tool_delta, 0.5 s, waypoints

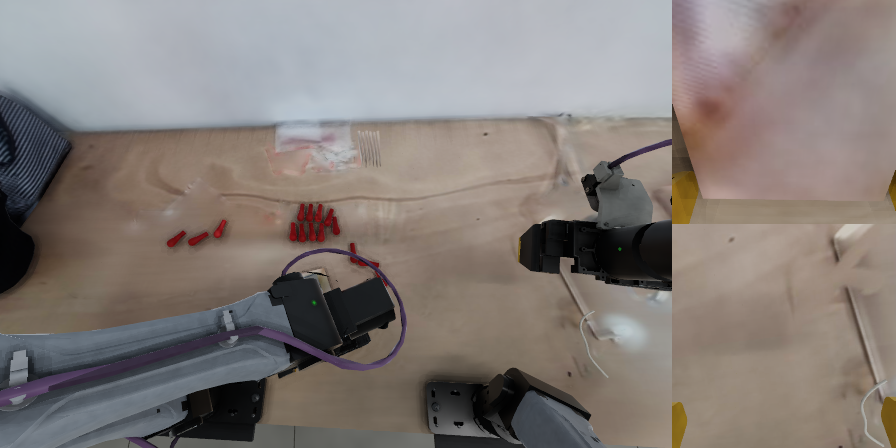R 314 403 137, 5 96 29, 99 0 -15, 92. L -38 540 36, 1 100 -1, 93 -1 36, 93. Camera 555, -2 90 43, 100 2 0

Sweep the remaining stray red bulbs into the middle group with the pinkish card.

R500500500500500500501 L509500499500501504478
